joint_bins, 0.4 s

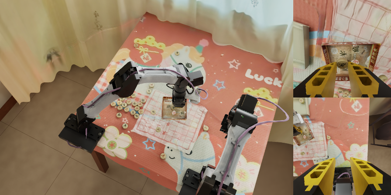R joints 0 58 67 -80 0 0, 190 -312 226, 33 -1 -94, -1 -100 0, 34. L joints -48 138 118 -66 1 22, 320 -47 43, 4 -5 -100, -94 -35 -2, 25. Camera -367 -210 1223, 46 23 -85, 44 -90 0

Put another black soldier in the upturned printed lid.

128 128 128 128 128 128 92 128 129 129 128 129 129 47
